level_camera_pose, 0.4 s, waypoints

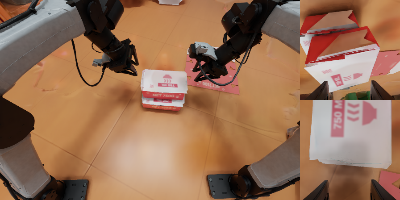R 182 364 322, -50 87 2, 1 -2 100, 43. L -53 354 338, 49 87 10, 10 -17 98, 44. Camera 545, 1 87 50, 100 -1 0
R545591330450587502501498600043 L487588334549587510510483598044

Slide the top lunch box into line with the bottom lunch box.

R553592328467594501504500600044 L477593331534594504506494600044
